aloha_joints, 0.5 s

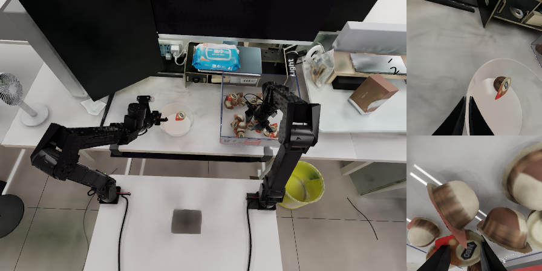R joints -1 106 69 -53 -15 51, 326 -261 25, -2 26 -97, -78 -60 -15, 31. L joints -24 83 29 19 0 -22, 346 149 57, 73 -35 -59, -18 -93 32, 5. Camera -177 -49 890, 46 0 -89, 4 -100 2
[-0.420, 1.451, 0.512, 0.329, 0.007, -0.377, 0.05, -0.014, 1.857, 1.208, -0.917, -0.267, 0.886, 0.36]

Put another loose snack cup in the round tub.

[-0.420, 1.451, 0.512, 0.329, 0.007, -0.377, 0.00, 0.052, 1.756, 1.496, -1.270, -0.243, 0.945, 0.13]
